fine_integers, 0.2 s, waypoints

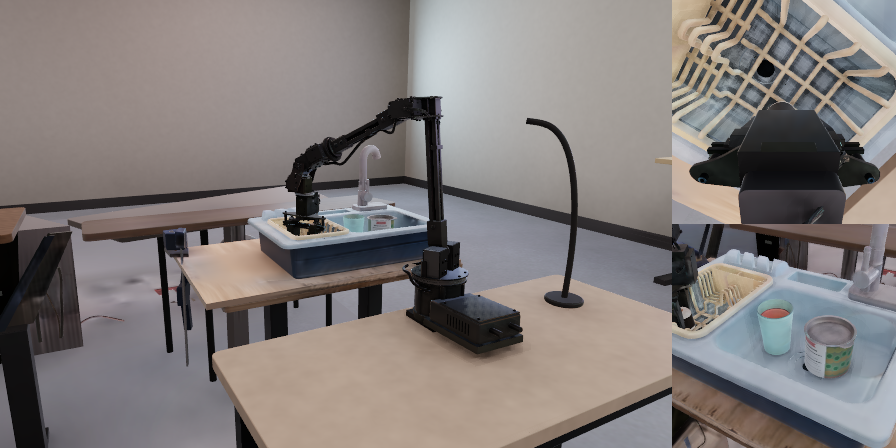R 276 143 43, 1 2 -100, -83 -55 -2, 33. Camera -678 559 326, 86 -45 -23, -46 -89 0
27580,14296,4332,-27536,14747,19,3280

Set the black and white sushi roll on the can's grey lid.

27650,14198,5439,-27514,14710,-23,2696
